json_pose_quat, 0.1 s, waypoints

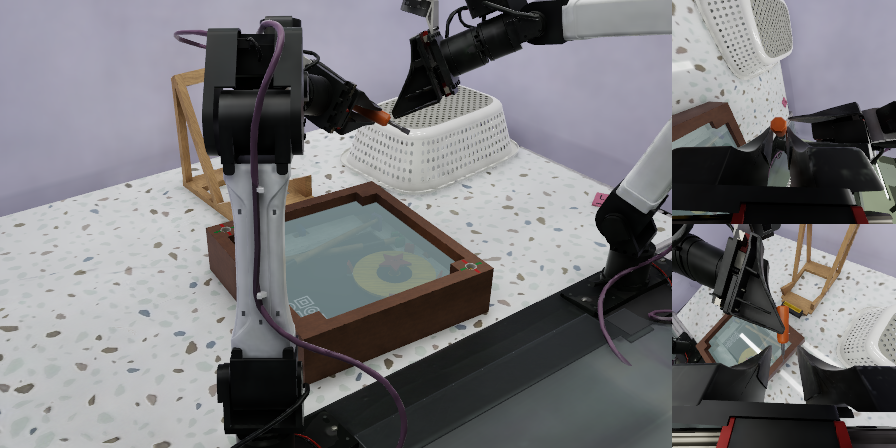R 318 -128 227, 62 65 -45, 63 -75 -21, 42. L 348 -86 214, 27 -89 -36, -16 -41 90, 20. Camera -515 570 654, 71 -49 -51, -57 -82 0
{"right": {"position": [0.318, -0.128, 0.227], "rotation": [0.264, -0.816, -0.240, -0.454], "gripper": 0.042}, "left": {"position": [0.348, -0.086, 0.214], "rotation": [0.541, 0.826, 0.008, 0.161], "gripper": 0.020}}

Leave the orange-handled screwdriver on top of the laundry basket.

{"right": {"position": [0.328, -0.116, 0.222], "rotation": [0.267, -0.815, -0.240, -0.455]}, "left": {"rotation": [0.540, 0.826, 0.001, 0.162], "gripper": 0.000}}
